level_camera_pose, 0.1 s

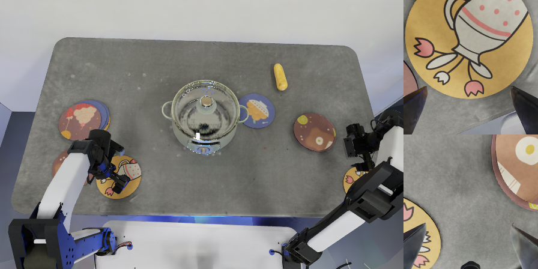R 573 886 309, 2 100 5, -5 -5 100, 88. L -283 886 204, -5 100 -8, 85 0 -52, 88. Camera 944, 3 92 39, 100 -3 0
R643721327502600505495495600088 L429721301495600492585500448088

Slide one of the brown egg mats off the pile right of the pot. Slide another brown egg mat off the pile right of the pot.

R639721334504600505482496598088
